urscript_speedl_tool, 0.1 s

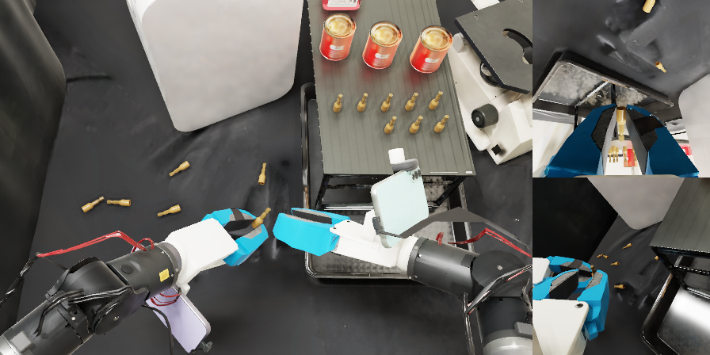R 46 693 230, -76 47 44, 64 64 42, 26. L -8 730 231, 50 72 48, -66 -5 75, 11. Camera 886, 1 92 40, 100 -2 0

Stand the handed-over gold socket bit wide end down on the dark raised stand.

speedl(in_tool([-0.007, -0.026, 0.119, 0.00, 0.00, 0.00]), a=5) # right
rq_move(206) # right
speedl(in_tool([0.000, 0.000, 0.000, 0.00, 0.00, 0.00]), a=5) # left
rq_move(254) # left
